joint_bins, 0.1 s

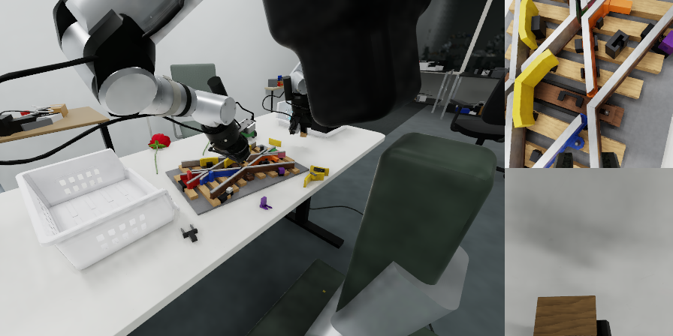R joints -64 -67 95 -83 -61 49 -141, 285 -413 60, -3 -25 -97, 96 27 -10, 9. L joints -39 52 -67 -111 30 36 97, 239 54 107, 21 -54 -82, -97 -17 -14, 20. Camera -295 509 447, 62 -62 -48, -70 -71 0

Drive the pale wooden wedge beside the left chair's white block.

123 130 131 128 121 129 128 0 130 128 129 126 123 128 127 60
